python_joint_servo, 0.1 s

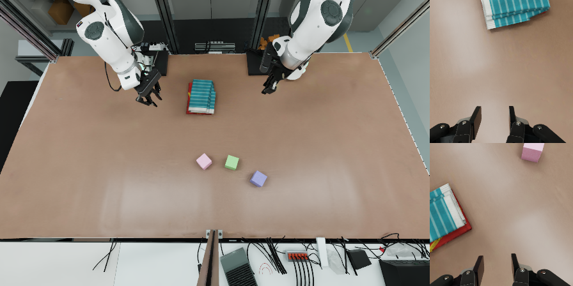R joints 42 -22 -11 -154 8 145 -34, 360 -270 235, 10 24 -97, 88 -48 -3, 40. L joints 10 -31 -40 -143 -37 117 97, 331 251 292, -7 -23 -97, -96 29 0, 40. Camera 824 29 937, -33 -2 -94, 0 100 -2
right.servo_j([0.737, -0.387, -0.189, -2.691, 0.131, 2.527, -0.594])
right.gripper.move(0.040)
left.servo_j([0.168, -0.542, -0.696, -2.499, -0.639, 2.035, 1.699])
left.gripper.move(0.040)

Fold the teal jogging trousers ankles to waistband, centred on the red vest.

right.servo_j([0.721, -0.389, -0.172, -2.681, 0.102, 2.533, -0.574])
